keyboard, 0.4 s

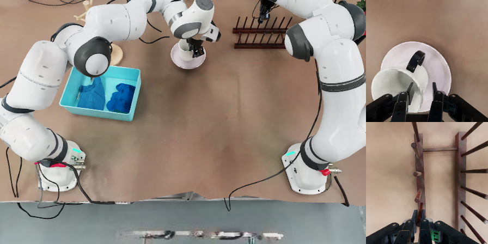R 417 1003 1001, -1 100 0, -1 0 -100, 8. L 58 1019 803, -8 99 13, 47 16 -87, 36. Camera 1094, 1 92 39, 100 -1 0

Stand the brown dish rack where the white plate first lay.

R> a1 r19 x8 L> x1
